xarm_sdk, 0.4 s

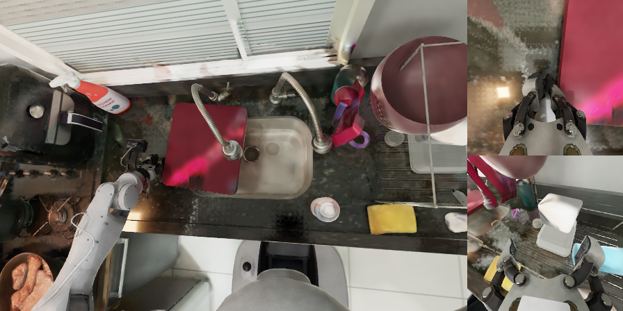R 359 -448 176, 89 37 -27, 37 -93 -3, 121. L 427 475 18, 53 -3 -85, -5 -100 1, 0. Camera 313 -9 879, 15 22 -96, 2 -98 -22
right.set_servo_cartesian([358.9, -448.0, 175.5, -174.2, -74.3, 16.3])
right.set_gripper_position(850)
left.set_servo_cartesian([426.8, 475.2, 17.8, 179.5, -32.1, -2.7])
left.set_gripper_position(0)

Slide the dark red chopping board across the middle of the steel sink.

left.set_servo_cartesian([468.9, 475.4, 21.9, 180.0, -32.6, -1.5])
